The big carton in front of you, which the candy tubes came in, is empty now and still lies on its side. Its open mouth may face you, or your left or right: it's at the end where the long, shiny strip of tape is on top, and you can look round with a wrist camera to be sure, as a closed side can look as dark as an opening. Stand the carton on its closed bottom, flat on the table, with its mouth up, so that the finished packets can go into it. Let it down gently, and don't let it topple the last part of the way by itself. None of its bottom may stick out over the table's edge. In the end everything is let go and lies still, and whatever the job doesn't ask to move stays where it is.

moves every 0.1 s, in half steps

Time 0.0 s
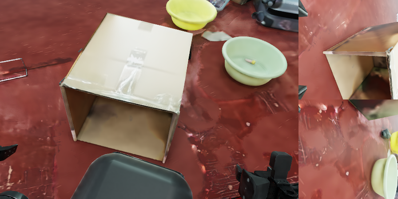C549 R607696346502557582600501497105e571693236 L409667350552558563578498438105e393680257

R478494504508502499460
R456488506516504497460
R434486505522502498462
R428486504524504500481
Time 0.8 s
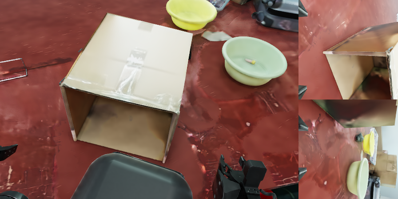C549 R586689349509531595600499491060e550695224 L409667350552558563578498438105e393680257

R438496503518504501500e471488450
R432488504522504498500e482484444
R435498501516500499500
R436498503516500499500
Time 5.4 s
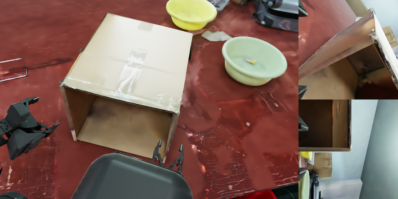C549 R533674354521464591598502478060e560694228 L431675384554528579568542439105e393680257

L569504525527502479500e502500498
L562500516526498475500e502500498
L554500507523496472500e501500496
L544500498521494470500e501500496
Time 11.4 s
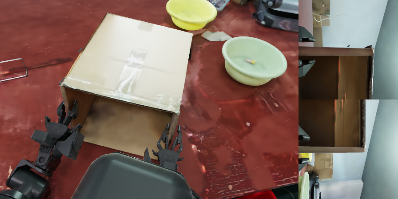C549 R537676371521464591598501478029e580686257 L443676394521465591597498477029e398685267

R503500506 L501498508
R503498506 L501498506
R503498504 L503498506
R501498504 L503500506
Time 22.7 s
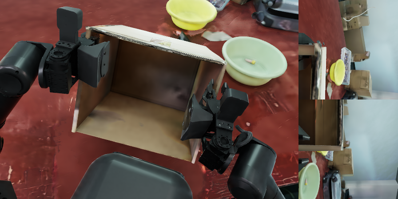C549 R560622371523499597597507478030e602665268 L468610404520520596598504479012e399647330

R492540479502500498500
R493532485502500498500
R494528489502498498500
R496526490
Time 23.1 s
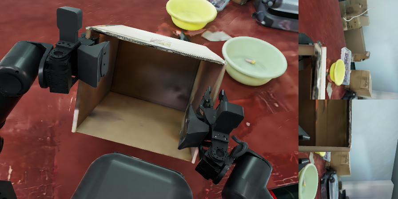C549 R559626369522495597597507478030e602668263 L468610405520520596598504479012e399647330

R498524490500500498500
R496520490502500498500
R494524491500500498500
R497520492
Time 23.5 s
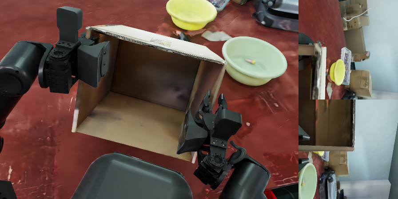C549 R558628367522493597597507478030e602669259 L468610405520520596598504479012e399647330

R497516496498500498470
R500512500498500498470
R500512500498500498482
R506510501498502498495
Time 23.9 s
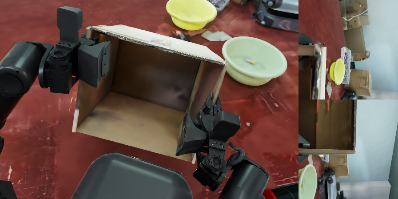C549 R558628366521493597598507480006e602669259 L469610404520519596598504479012e400647330

R506510501498502498495
R504510501498502498495
R504510501
R504510501
R504510501
R504510501
R504510501
R504510501
R506510501
R506510501
R504510501
R504510501
R504510501
R504510501
R506510501
R502504502
R500500500500500500495
L498500502500500500519
L498500502500500500519
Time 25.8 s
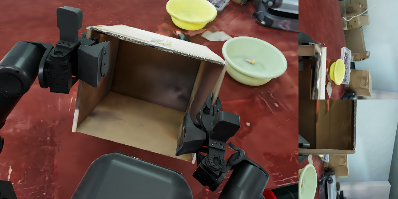C549 R558628366521492597598507479006e602669259 L468610405520519596598504479020e399647330

L500500500500500500515
L506502497500502500505
L506502497e494494499
L506504497e494494499
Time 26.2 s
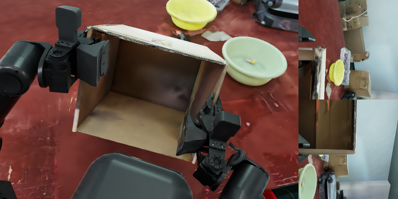C549 R558628366521492597598507479006e602669258 L468610405520519596598504479030e399647330

L504504499
L502510489504500499500
L499518482506500499500
L498522476508500497500
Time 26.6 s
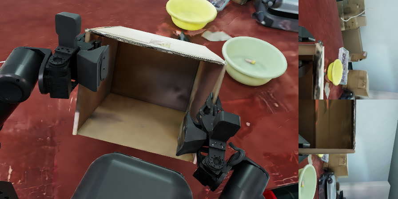C549 R558628366521492597598506480005e602669258 L468611403520516597598504479030e398648328

L496522478508500497500
L497518484e474506476
R506500501 L495522485504500499500e473504474
R506500501 L497524480506500499500
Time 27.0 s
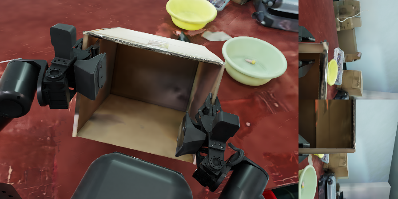C549 R557628366520492598598506480005e602669258 L467613399520509598598502480030e393652322

R504500501 L500532476506500499500
R504500501 L496526478506500499500
L499524484
L498520486504500499500
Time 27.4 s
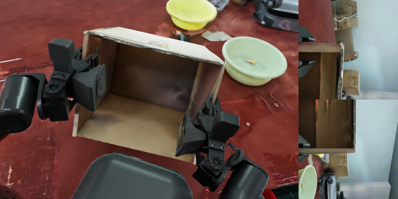C549 R557628366520492598598507480005e602669259 L466616395519505598598501480030e390657317

L497522484506500499500
L501526484504502501500
L500522486
L498520486502500502500
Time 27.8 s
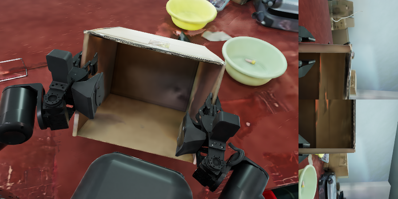C549 R557628366521492598598507480005e602669259 L466619392520500598598502480030e388660312

L500518488504500499500
L502520487
L502518489500502500500
L501514492502502502500
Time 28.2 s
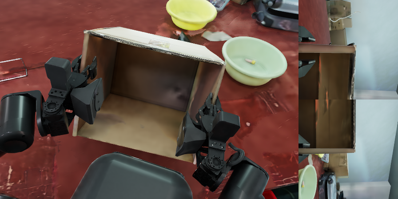C549 R557628366521492598598507480005e602669259 L465621390520497598598501480030e387662308

L501516492
L501516492500500500500
L501512492
L503514493500502500500
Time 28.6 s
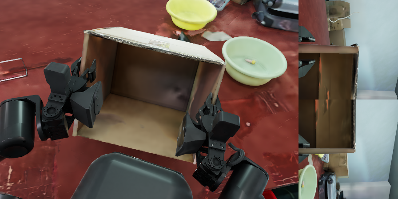C549 R557628366521492598598507480005e602669259 L465622389519496598598501481030e386664305

L503512493
L503514493500500502500e488494490
L503510495e488494490
L503514495
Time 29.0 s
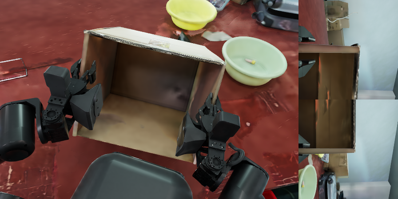C549 R557628366521492598598507480006e602669259 L465623388519495598598501481030e385664304

L501512496500502500500
L501510496
L503512495
L503510493500500502500
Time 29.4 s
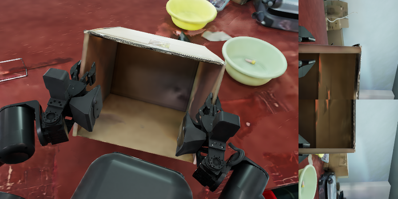C549 R557628366521492598598507480006e602669259 L464624387519493598598501481030e385664302

L503510493
L503512495500502500500
L501512496
L501512496
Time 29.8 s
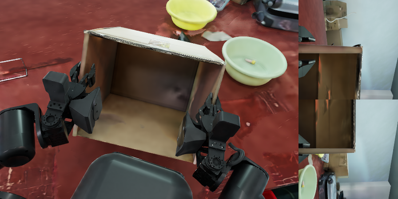C549 R557628366521492598598507480006e602669259 L464625387519492598598501481030e384665300

L503508495
L504508497500502500469
L504508499500502500469
L504508499498500502481e492490499
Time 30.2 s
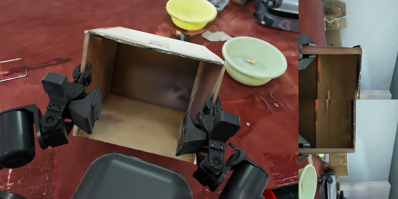C549 R557628366521492597598507480006e602669259 L464625387519492598598501481012e384665300

L506508497498502502489e492490501
L506508499498502500489
L504508499498500500489
L502506500
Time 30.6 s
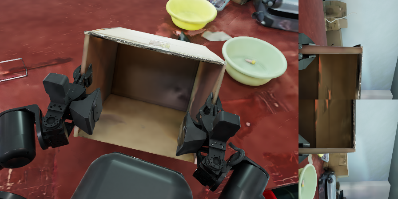C549 R558628366521492597598506479006e602669259 L464625386519492598598501481012e384664300

hold
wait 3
R499492504496500501495 L503492506496502501490
R502482510492500501495 L506482511492502501490
R502474514492498503495 L506472513492500503490
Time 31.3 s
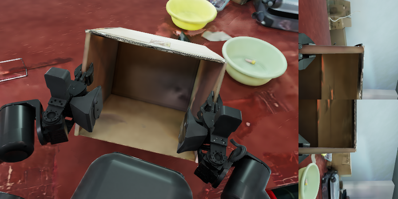C549 R559628368522497598597506478006e602668262 L465625388520498598598502480012e384662304

R502468514492498503495 L504466513492498503490
R502466512492498503495 L504462513494498501490
R500466512492498503494 L505460515494500501490
R500466512492498503494 L503460516494500501490
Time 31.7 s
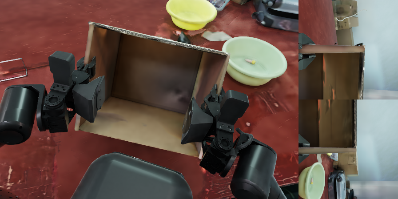C549 R560624370522506597597507478007e602663269 L467621391520507598598503479012e387656314

R498466514492498503494 L501460516494498501490
R498468511 L500464514496498501490
R500470510494498501494 L502464514496498501490
R500470512490498504495 L505464515492498501490
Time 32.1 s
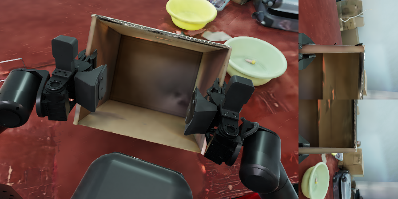C549 R561620373522514597597507477006e602659275 L468617394520514597598504480012e390650321

R503466516490498504495 L505462517492500501490e510452535
R503466516492498503495 L505460517492500501490e507448529
R500470512494498503495 L503464516492498501490
R500470514490500504495 L503466518492498501490
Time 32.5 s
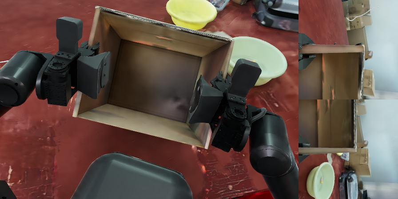C549 R562616375521521596597508477006e602653280 L469613396520522596598504479012e392642326

R503472516489500504495 L505466519490498502490
R503470518487498504495e516438520 L505466519488498502490e510440523
R502474514488498502495e520436511 L507468517490500500490e500436514
R499478508 L504474511494500501490
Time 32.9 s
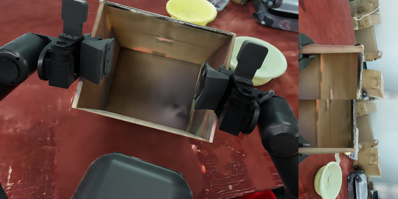C549 R564613379520533592597508476006e604642285 L471609400519533593598505479012e395632331

R499484504498500500495 L501480506
R499488504e515466495 L501482504498498498490
R497490505498498502495e521462490 L501484504e489464496
R498490502 L503482504500500500490e484460493
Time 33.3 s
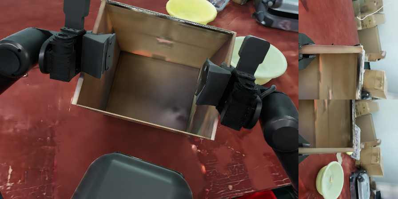C549 R564612380520535591597508476006e606637284 L471608402518536592598504479012e395628332

R496490503498498500495 L500482502
R498490502 L500482502500500500490
R498490502498500500495e515464491 L500482502498500498490
R496490503e516458489 L501482504e493470495
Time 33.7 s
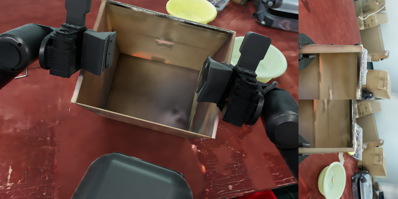C549 R564612380519538591597509476006e607634284 L471608402518539590597505478012e395625332

R498490502498500498495 L503482504500498498490e491466493
R498490502 L500482502
R498490502498498500495 L502482502500500500490
R498490502e509468492 L502482502
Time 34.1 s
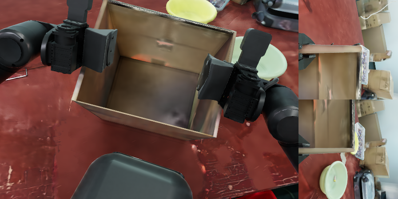C549 R565611381519541589597508475006e608629283 L472608403518541589597505478012e394621331

R496490503e512466488 L500482502e495476495
R496490499 L500482500e493478493
R496492499 L498484498
R496492499 L500482498
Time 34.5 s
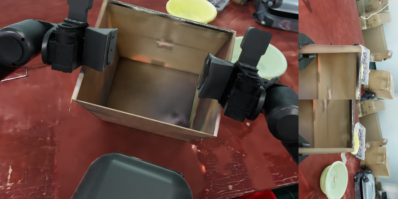C549 R565611381519541589597508475006e610626282 L472607403518541589597505478012e393618331

R496492499 L500482498
R496492499 L500488500
R498494498 L500490500
L502494498
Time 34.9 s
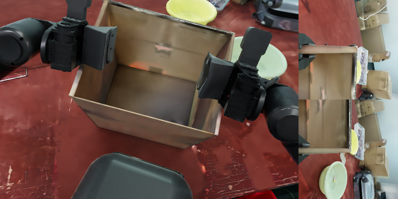C549 R565611381519540590597508476006e610626282 L472606403517540590598505479012e393618331

hold
hold
hold
R496498501 L500504502498500500495
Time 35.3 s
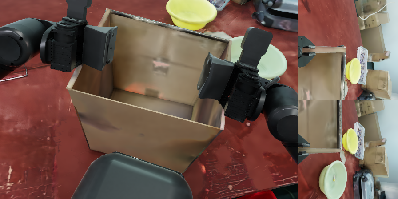C549 R565611381520540589597508475005e610626281 L472605403518540590598505478005e393618331

R496498501
R496498501
R496498501
hold
R506508499 L508502501
R514516500498500500495 L518504499
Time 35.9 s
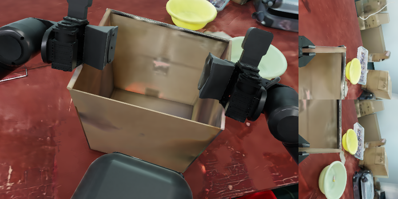C549 R566611381519540590597508475005e610626281 L473606403518540590598505479005e394618331

R514518498 L518504499
R513520504496500501495e511488484 L517504505496500501496e507482503
R514524510494498501495e511486484 L518506511e509476505
R516524511 L518506513496500501496
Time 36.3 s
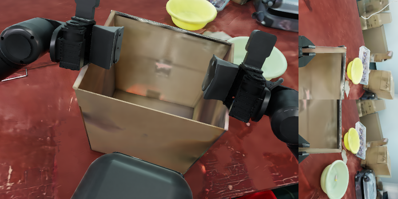C549 R569614382519541589597509475005e612625279 L476607405517542589598505479005e396615333

R513522516494500501496 L515506518494500501496
R508522521490500502496 L512510522492502501496
R506522523490500500496 L508512525492502501496
R504522522492500499496e495482509 L508510523494500501495e509480503
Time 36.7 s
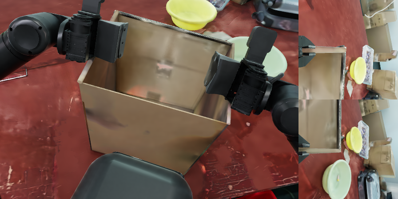C549 R571615387519545587596509475005e611624280 L478608409517546587598505479005e399614335

R502518512494500499496e500482502 L506504513e502478498
R502516510494498499496 L506504511496500501496
R502518514492498501496 L506506513
R502518514492500501496 L507506515496502501495
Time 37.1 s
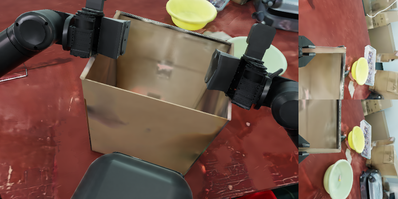C549 R572617389518547586596509475005e610621281 L479610412516548586598505479005e400611335

R502518514494500501496 L505506515
R502516512494500499496 L504504513496500501496
R502516510494498499496 L506502511e506482501
R501514506 L503500506e502480498
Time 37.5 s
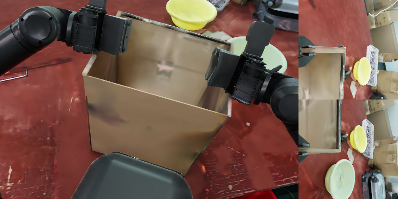C549 R573618392518549585596509474005e609620283 L480611415516550585598505479005e402610336

R499514506 L503500506498500500496
R497514507496500501496e498488502 L501502508
R499514506e498486502 L503502508
R501514506494498499496 L505502507498502500496
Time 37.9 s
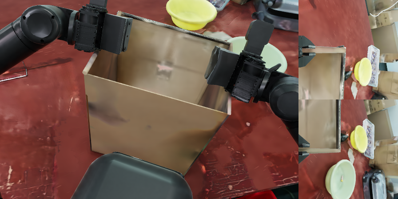C549 R573618393518550585596509474005e609619283 L480612416516551584598506479005e403609336

R501514506494498499496 L505500507
R499514504 L503500506
R498512502 L503500504
R498512502 L503498504498500500496e502484498
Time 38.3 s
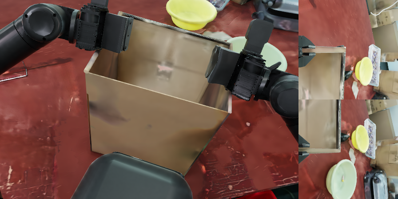C549 R573619394518551584596509474005e609618284 L481612417516552584597506478005e404608336

R499512504496500501496 L503500504e502484498
R498512502 L503500504
R498512502 L503500504
R500512502 L505498505
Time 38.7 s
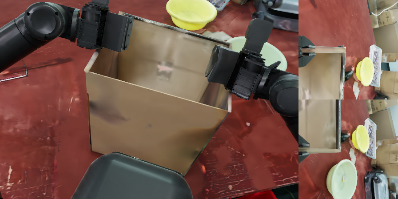C549 R573619395518552584596509474005e608618284 L481613418515553583597506478005e404606336

R501514504496498499496 L505500505
R499514504 L503500504
R498512502 L502500502498500500496
R498514500496500501496 L503500504
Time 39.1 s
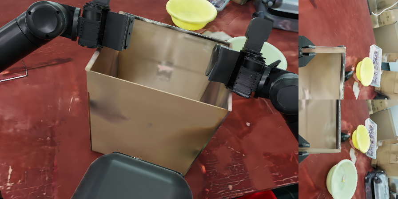C549 R574620396518552584596509474005e608618285 L481612419515553583597506478005e405606336

R498514502 L503502504
R498516502 L503504504
R498516502494498499496e498490500 L503504504e500488498
R498516500e500490500 L502504502e499488496
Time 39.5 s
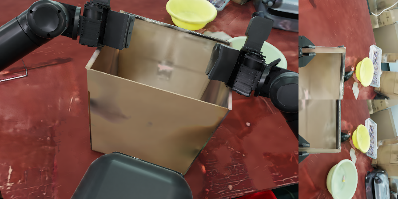C549 R574620397518553583596509474005e608617285 L481612420515553583597506478005e405605336

R498516498 L500504500
R498516498 L502504498
R498516498 L502504498
R498514498 L502504498
R498514498
R498514498
R498514498
R498514498
R498514498
R498514498
R498514498
R498514498
R498514498
R498508498498500500520 L500502500498500500520
R498504498498500500520 L500502500498500500520
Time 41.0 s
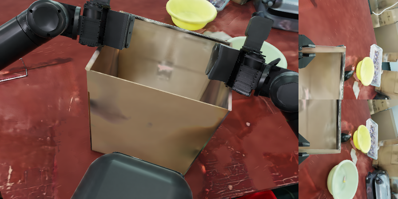C549 R573620397516553583596509475014e608616285 L482613419516554583597505478014e405604336

R499494494498500498540 L497492496500500502540
R506484489498502498540 L488480492500498502540
R506476487500502498536 L488472490500498500536
R507474484500504498520 L488470490500498500520
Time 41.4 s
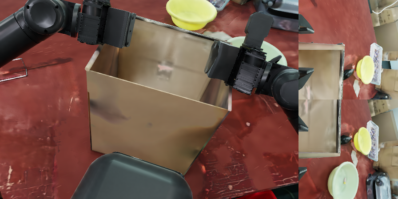C549 R571616394516554583597509476062e607615285 L482609417517555582597505477062e405603336

R507474484500504498509 L488472490500498500508
R507474484 L488472490
R507474484500502498538 L488472490502498502537
R508474486500502498538 L488472490502498502537
